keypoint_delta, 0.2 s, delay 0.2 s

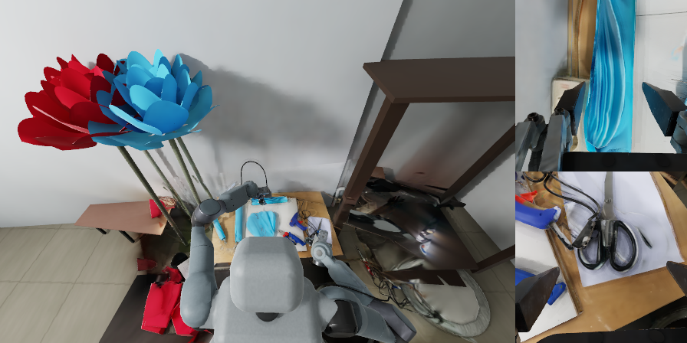R 316 1197 541, 19 82 54, 94 0 -33, 101. L 15 1196 853, 31 87 38, 8 38 -92, 58. Camera 1259, -3 73 68, 100 3 0

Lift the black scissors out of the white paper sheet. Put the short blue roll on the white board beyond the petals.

R502499500494501496497501506 L483466475504499503490496509
